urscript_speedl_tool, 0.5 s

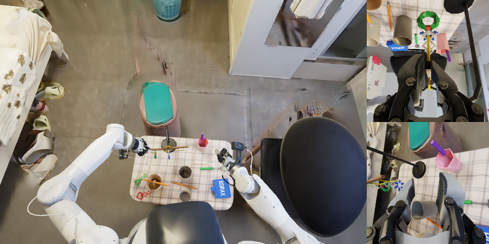R 204 1179 382, -42 46 78, 79 62 6, 31. L -164 1187 390, 50 87 4, -8 0 100, 8. Camera 1433, 2 91 42, 100 -2 0

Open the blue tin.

speedl(in_tool([0.001, 0.000, -0.064, -0.03, -0.21, 0.68]), a=5) # right
rq_move(182) # right
speedl(in_tool([0.000, 0.000, 0.000, 0.00, 0.00, 0.00]), a=5) # left
rq_move(255) # left
